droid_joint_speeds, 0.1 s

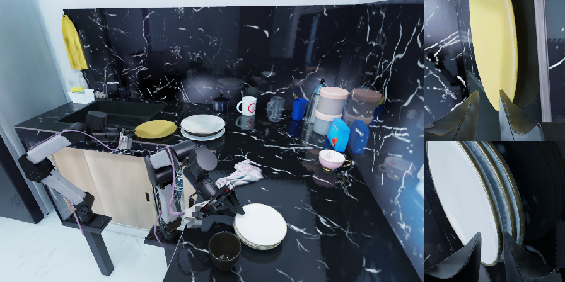R joints -127 86 121 -72 -9 78, -165 -549 45, -35 -72 -60, 17 58 -80, 19. L joints -64 62 87 -45 -23 76, 216 12 56, 73 -61 -30, -30 11 -95, 16. Camera -626 -579 549, 85 20 -49, 23 -97 0

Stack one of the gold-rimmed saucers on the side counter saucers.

[-0.12, 0.05, 0.37, -0.35, -0.09, -0.06, 0.79, 0.00, 0.00, 0.00, 0.00, 0.00, 0.00, 0.82]
